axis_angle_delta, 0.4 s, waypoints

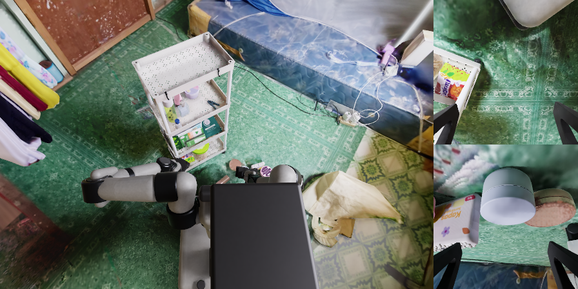R 373 -143 97, 57 -7 -82, 11 99 0, 84. L 245 241 358, 1 3 -100, -83 55 1, 89. Camera -161 43 1494, 46 0 -89, 0 -100 0

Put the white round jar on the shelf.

right position: 0.8 0.3 -5.3; rotation: 0.92 0.34 0.20 0.2; gripper: 8.5
left position: 0.0 0.0 0.0
